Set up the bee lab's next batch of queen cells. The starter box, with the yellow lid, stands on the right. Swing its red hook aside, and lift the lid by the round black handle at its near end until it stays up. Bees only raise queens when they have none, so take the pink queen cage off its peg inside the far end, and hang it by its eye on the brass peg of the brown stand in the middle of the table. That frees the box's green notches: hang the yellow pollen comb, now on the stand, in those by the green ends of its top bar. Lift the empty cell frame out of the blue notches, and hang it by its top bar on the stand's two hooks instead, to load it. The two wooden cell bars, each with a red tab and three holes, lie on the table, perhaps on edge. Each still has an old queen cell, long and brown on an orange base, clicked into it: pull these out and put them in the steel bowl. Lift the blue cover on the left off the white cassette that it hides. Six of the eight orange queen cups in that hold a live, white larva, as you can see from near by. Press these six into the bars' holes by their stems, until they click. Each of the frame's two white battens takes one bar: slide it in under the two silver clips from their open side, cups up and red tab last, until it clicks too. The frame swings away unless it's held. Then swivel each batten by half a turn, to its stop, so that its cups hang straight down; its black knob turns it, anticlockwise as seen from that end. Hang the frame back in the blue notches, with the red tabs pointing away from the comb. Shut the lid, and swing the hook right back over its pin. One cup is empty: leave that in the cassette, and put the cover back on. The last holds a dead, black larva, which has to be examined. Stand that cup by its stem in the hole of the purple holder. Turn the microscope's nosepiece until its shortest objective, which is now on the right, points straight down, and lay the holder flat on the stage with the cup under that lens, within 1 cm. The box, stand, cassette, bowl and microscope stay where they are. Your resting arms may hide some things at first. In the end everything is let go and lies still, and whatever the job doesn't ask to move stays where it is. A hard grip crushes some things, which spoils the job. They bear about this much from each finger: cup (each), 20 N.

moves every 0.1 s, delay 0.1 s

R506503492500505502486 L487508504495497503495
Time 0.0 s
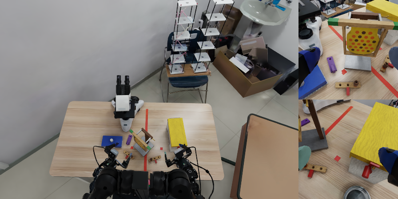C558 R530783339459541582587491548099e553743243 L458773336559523577580499440100e420743245

R512506483501510504487 L473516508489493506495
R512508483500510503493 L474514508490493506500
R514510487499509504474 L473513508490493505481
R517510491501509506474 L469517509487492506481
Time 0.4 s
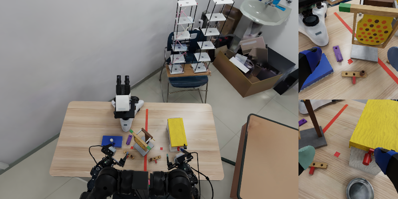C558 R533785334465538586591494540081e550741239 L451778338553536577583497444092e418743247

R515511493500507505486 L474513508491493506489
R513514498501506505469 L475513508491493505480
R515515503503506508470 L470518508487491506481
R512514503502505507483 L473513508491493506489
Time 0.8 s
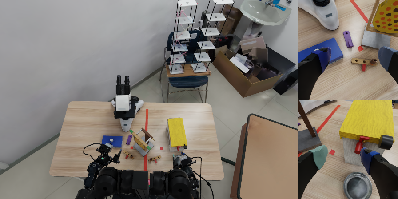C558 R539789332470534589595499532041e548742239 L441785341542552574588497453064e415743250

R509514506503506507500 L476512507491494505484
R506514509504507508500 L475515506489493505486
R506515509504506508500 L476513507490493505492
R503509506502504505500 L487508503494496502500
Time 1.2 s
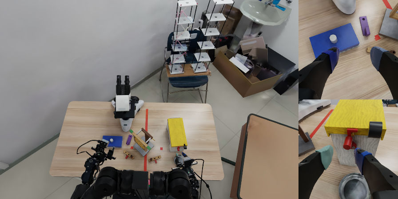C558 R543795335475527593597507525032e547747243 L431790344530565570592499461045e412743255

R501504502500502502500 L489507502496497501500
L488509502495496502500
L487508503494496502500
L490506502495496501500
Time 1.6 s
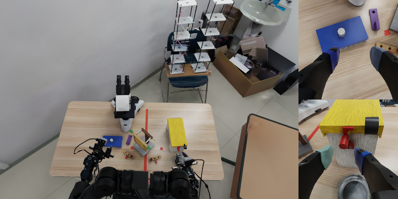C558 R544796336476525594597508523032e546749244 L426793345525571566593500464044e410744258

L491505502497497501500
L493505501497497501500
L492505501496497501500
L492505501496497501500
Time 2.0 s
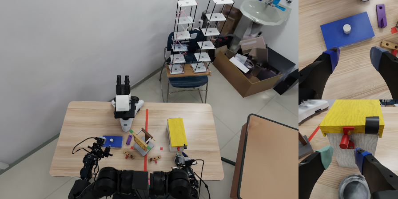C558 R544796336476525594597509522032e546749244 L423794346521574564594501467044e409744260

L493505501497498501500
L497504500
L498502500
L499501499
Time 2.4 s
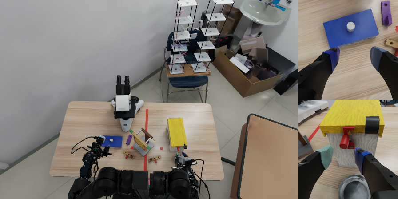C558 R543796336476525594597509522032e546749244 L422795347519576562595502468044e409744262

L499501499
hold
L499502499
hold
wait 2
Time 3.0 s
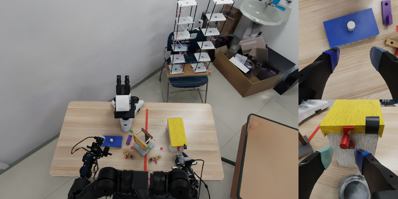C558 R543796336476525594597509522032e546750245 L421796347519576562595501469044e408744262

hold
R498504509
R496508519
R496508519499501500500
R498506513
R499503506
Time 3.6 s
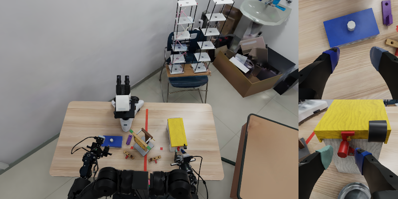C558 R542798342476525594597510522032e545753248 L421796347519576562595501469044e408744262

R501502502
R501502500500500499476
R501502499500500499476
R501501500500500500488
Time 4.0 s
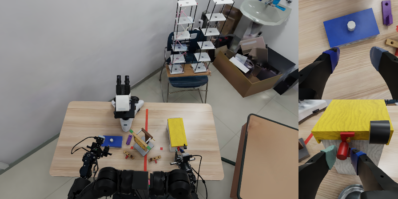C558 R542799343477525594597510522018e545754249 L421796347519576562595501469044e408744262

R500500500500500500494
R501501500500500500494
R500500500500500500494
R498501499501500491490
R497501499502499483490
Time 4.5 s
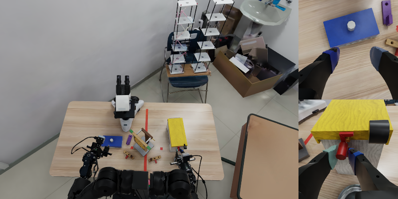C558 R542799343477525594597508522015e545754249 L421796347519576562595501469044e408744262

R496501499501500481490
R495501499501500481490
R495501499502500481490
R495502499502500481490
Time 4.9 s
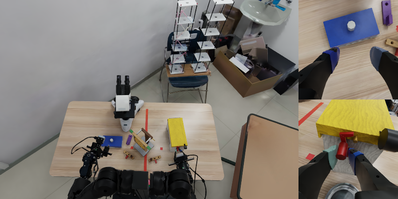C558 R541800343485529594595480522015e543753248 L421796347519576562595501469044e408744262

R495501500502500481490
R495501501502500482490
R496502500502500482490
R496504499502500481490
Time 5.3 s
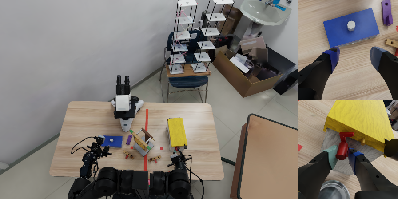C558 R540801343494530595586453521015e542754248 L421796347519576562595501469044e408744262

R496504499502499481490
R496504499501499482490
R496504499501500481490
R496504499502500481490
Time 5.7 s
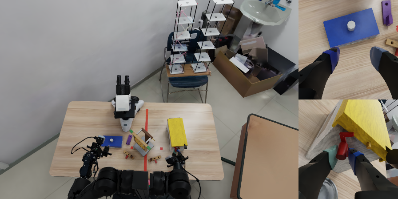C558 R540803343502529596568430520015e540755248 L421796347519576562595501469044e408744262

R496504499502499482490
R496505499502499482490
R496503500501499489490
R497502499
